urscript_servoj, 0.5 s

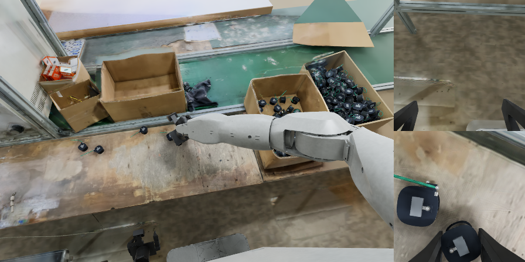R joints -54 -18 93 64 -99 -35 -35, 624 38 19, 31 13 -94, 38 -93 -1, 36. L joints -28 5 3 -68 4 -4 4, 261 288 -215, 69 0 -72, 1 -100 0, 89. Torso joints -155. Base. Head -12 58. Camera 167 47 837, 50 -10 -86, -21 -98 -1
servoj([-0.9374, -0.3113, 1.6200, 1.1238, -1.7338, -0.6035, -0.6045]) # right
rq_move(152) # right
servoj([-0.4886, 0.0813, 0.0510, -1.1850, 0.0675, -0.0658, 0.0747]) # left
rq_move(3) # left
set_torso([-0.155])
set_base([0.000, 0.000, 0.0000])
set_head([-0.2108, 1.0167])

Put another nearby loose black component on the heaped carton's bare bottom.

servoj([-0.9449, -0.3378, 1.6022, 1.1984, -1.7686, -0.6214, -0.6668]) # right
rq_move(255) # right
